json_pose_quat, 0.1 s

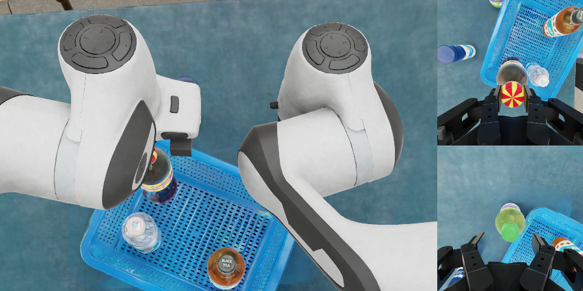R 475 -98 238, 0 0 -100, -100 -3 0, 64. L 439 134 313, -2 0 -100, -100 4 2, 29. Camera 206 28 1081, 30 0 -95, -2 -100 0
{"right": {"position": [0.475, -0.098, 0.238], "rotation": [0.001, 0.717, -0.697, -0.001], "gripper": 0.064}, "left": {"position": [0.439, 0.134, 0.313], "rotation": [0.005, 0.692, -0.721, -0.006], "gripper": 0.029}}

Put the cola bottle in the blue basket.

{"left": {"position": [0.437, 0.132, 0.292], "rotation": [0.004, 0.694, -0.720, -0.002], "gripper": 0.000}}
